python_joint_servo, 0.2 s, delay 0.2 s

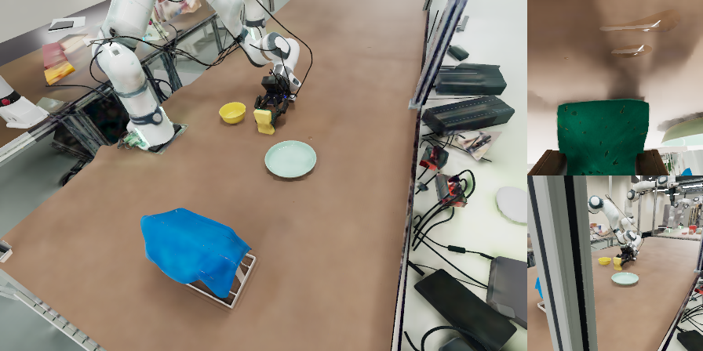R joints 65 47 -23 -101 -25 98 -28, 442 188 48, 1 -89 -46, 100 -3 7, 47. Camera 852 -521 651, -36 55 -75, 90 43 -12
arm.servo_j([1.142, 0.823, -0.406, -1.771, -0.432, 1.716, -0.489])
arm.gripper.move(0.047)

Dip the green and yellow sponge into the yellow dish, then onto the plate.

arm.servo_j([1.144, 0.827, -0.410, -1.769, -0.432, 1.715, -0.484])
arm.gripper.move(0.064)
